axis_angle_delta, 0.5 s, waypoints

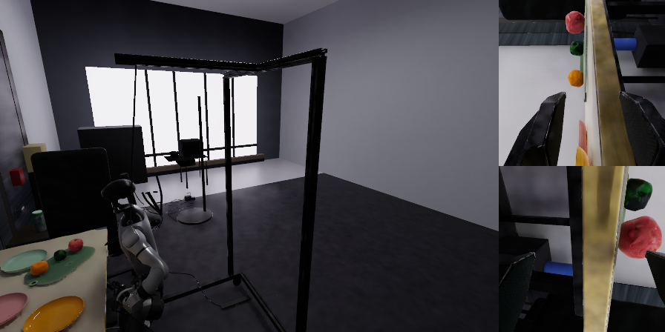R 143 -304 -16, 97 10 -24, 24 1 97, 82. L 103 77 7, 44 -90 0, 0 0 -100, 40. Camera -40 1221 850, -42 -87 -26, -90 44 0

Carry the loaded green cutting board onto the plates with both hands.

right position: 4.9 -0.2 -0.4; rotation: 0.03 -0.13 -0.99 1.0
left position: 0.0 0.0 0.0; rotation: -0.08 0.97 0.25 0.2; gripper: 3.9
